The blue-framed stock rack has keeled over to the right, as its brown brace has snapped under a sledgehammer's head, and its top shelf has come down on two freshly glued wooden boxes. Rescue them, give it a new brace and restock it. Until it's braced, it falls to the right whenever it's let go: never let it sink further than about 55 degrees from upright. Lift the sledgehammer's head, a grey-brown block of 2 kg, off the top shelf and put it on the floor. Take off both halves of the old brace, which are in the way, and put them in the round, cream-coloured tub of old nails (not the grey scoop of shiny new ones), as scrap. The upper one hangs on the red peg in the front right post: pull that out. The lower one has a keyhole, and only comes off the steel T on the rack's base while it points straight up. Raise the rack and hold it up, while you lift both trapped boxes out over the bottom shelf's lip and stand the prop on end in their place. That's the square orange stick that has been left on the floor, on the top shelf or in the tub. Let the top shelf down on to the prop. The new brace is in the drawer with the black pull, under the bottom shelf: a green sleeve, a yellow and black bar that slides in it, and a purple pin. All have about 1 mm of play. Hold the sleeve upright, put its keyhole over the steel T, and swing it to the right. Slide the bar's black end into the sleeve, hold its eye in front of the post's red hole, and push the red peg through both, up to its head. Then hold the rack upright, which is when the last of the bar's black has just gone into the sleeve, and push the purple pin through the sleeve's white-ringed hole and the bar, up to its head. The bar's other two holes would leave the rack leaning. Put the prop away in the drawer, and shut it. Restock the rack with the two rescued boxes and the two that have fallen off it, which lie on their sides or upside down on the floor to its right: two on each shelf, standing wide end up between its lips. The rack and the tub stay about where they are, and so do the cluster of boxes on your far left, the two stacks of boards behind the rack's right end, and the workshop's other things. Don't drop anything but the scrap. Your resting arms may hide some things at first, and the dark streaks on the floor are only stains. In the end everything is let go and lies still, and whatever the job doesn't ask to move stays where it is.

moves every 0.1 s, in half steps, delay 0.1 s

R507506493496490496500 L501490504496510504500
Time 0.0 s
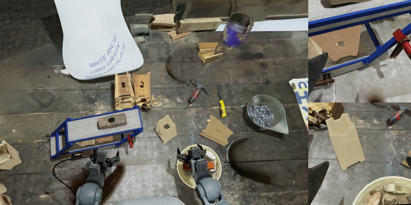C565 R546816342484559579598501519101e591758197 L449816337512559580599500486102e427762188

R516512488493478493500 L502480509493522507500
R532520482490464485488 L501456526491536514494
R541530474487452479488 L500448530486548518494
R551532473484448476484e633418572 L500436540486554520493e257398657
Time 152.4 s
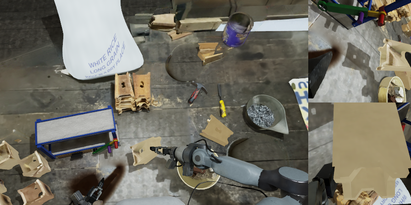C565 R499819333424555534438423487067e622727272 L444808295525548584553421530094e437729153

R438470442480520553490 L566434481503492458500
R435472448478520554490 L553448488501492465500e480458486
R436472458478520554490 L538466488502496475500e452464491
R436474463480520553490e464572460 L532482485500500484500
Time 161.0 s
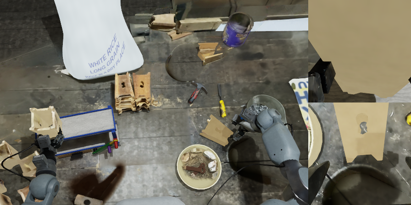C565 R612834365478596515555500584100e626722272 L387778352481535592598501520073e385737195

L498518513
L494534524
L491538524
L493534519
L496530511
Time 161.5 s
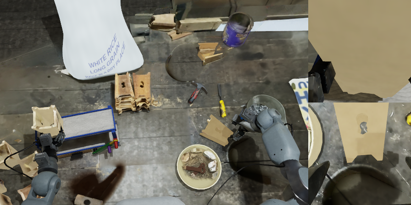C565 R612834365478596515555500584100e626722272 L386784356481535592598501519073e385740198

L498524504
L500514500500500500515
L500504500501500501515
L500502500500500500513
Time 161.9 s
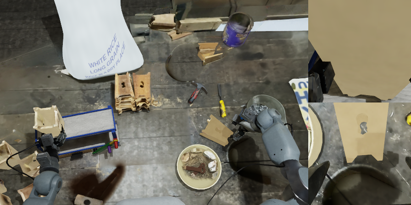C565 R612834365478596515555500584100e626722272 L386786357481534592598502519082e386741199

L501508499
L499508499
L499506499
L499506499
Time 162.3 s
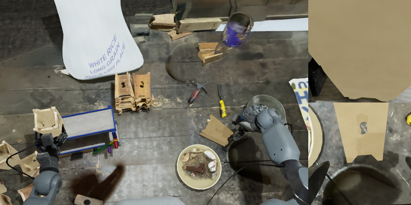C565 R612834365478596515555500584100e626722272 L386787357481534592598502519086e386741199

hold
hold
hold
hold
L506492479500500500512
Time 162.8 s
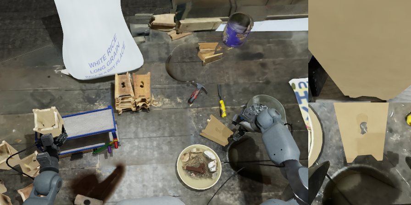C565 R612834365478596515555500584100e626722272 L386787356481535592598502519088e386740197

L511484458500500500512
L515474433500500500509
L519468419
L516478424
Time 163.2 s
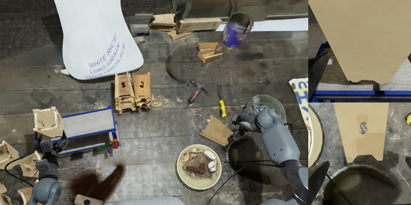C565 R612834365478596515555500584100e626722272 L388783345481535592598502520098e387735189

L511488437
L498514435500496500500
L490536429500492500500e540488446
L483562411497490500500e550488439
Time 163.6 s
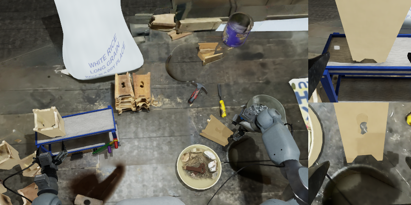C565 R612834365478596515555500584100e626722272 L388785332479534592598501522098e393729177

L476574398500488500500
L475586391497488500500
L475592391496488498500
L474590395497488500500
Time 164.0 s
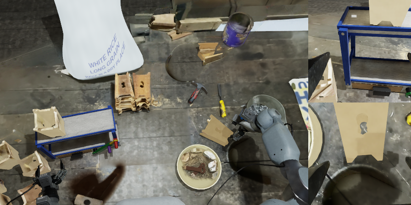C565 R612834365478596515555500584100e626722272 L384799312471533590595501530098e403727167

L471596395497488500500
L469600399497488500500
L469602402497488500500
L469604407497488500500e556536493
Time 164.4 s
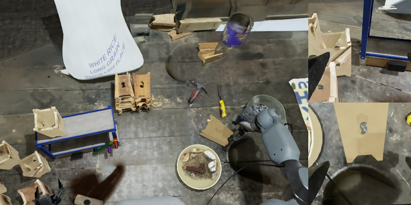C565 R612834365478596515555500584100e626722272 L378820290464534587592501539098e413730162

L467606412497488500500e561546499
L463606416497486500500
L462608418499486501500
L469600429499488501500
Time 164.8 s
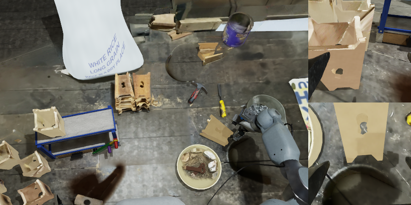C565 R612834365478596515555500584100e626722272 L372838276457533584589500546098e421738163

L474590435497490500500e544554525
L479562455497494500500e543542521
L479544465499494501500
L484518485
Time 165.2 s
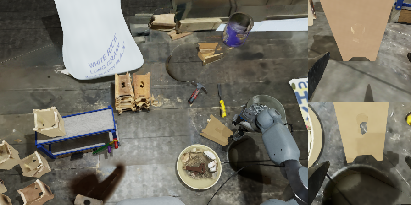C565 R612834365478596515555500584100e626722272 L368852266453535581587501550098e428746167

L495508494
hold
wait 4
L485508519
L474516539
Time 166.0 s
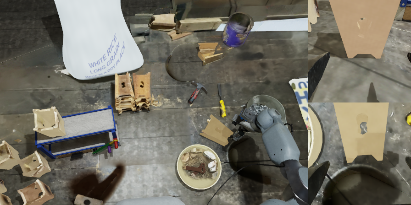C565 R612834365478596515555500584100e626722272 L367854266452535581586501550098e427749171

L459524563
L455530570e491548559
L459528563e497544556
L463522549
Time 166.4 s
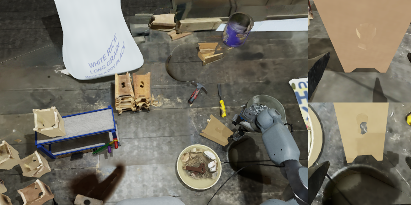C565 R612834365478596515555500584100e626722272 L359858280453534581587501550098e425755179

L475520533
L481514527
L492510512499500499460
L497504505499500499460
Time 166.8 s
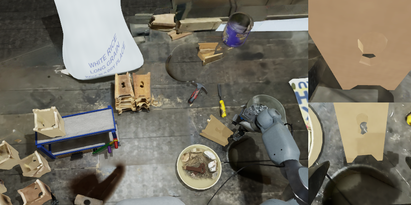C565 R612834365478596515555500584100e626722272 L355861285452534581586501550089e424760185

L500502500500500500465e508504501
L501502499500500500472e508504501
L500502497500500500472
L500502500499502499472
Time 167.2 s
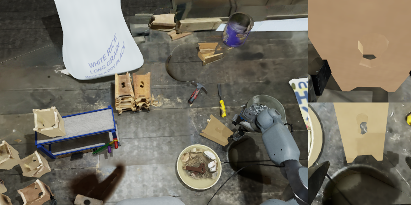C565 R612834365478596515555500584100e626722272 L355861285452534581586501550082e424760186

hold
hold
hold
hold
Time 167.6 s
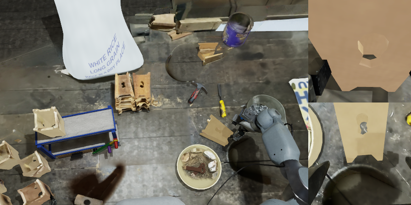C565 R612834365478596515555500584100e626722272 L355861286453535581587501550082e424759184

hold
L501482499
L501462499
L505448509
L511444522504504502490
L533456537504512502490
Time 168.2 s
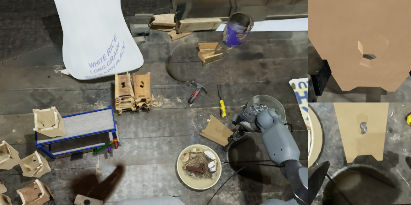C565 R612834365478596515555500584100e626722272 L357855286454536581587500549082e424756180

L548468545503516503490
L572472567503522503490e506500498
L587470578503526500490e503502500
L596466584504526499490
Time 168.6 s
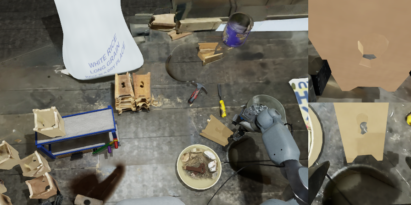C565 R612834365478596515555500584100e626722272 L371851296467536587593501536082e424755178

L595464587504528502490
L595464587504528502490
L595462587504528499490
L597464585504528499490
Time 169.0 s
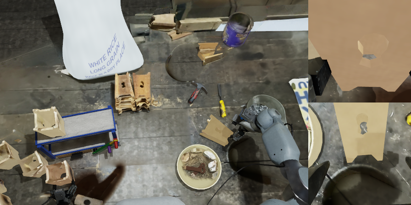C565 R612834365478596515555500584100e626722272 L394846312487536592599501514082e422756180

L594464585506526500490
L579468574506522500490
L567470564503520500490
L545478545503514500490
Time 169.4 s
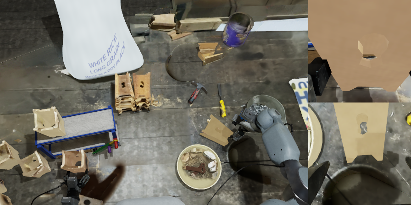C565 R612834365478596515555500584100e626722272 L408843323500536593600500500082e420757184

L533478537506510500490
L516486521
L502488511
L497490508
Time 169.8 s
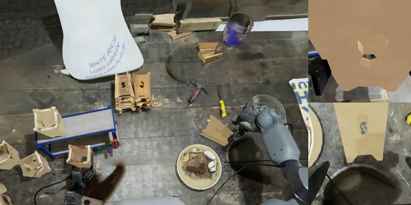C565 R612834365478596515555500584100e626722272 L413841327504535594600500496082e419758186

L498490507
L498490507
L498490507
L498492507
L498494507
L498496504
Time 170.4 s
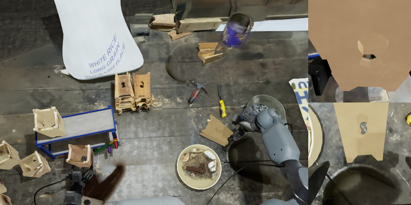C565 R612834365478596515555500584100e626722272 L413840328504534594600501495082e419758186

hold
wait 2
L494500524
L489502547
L486502574
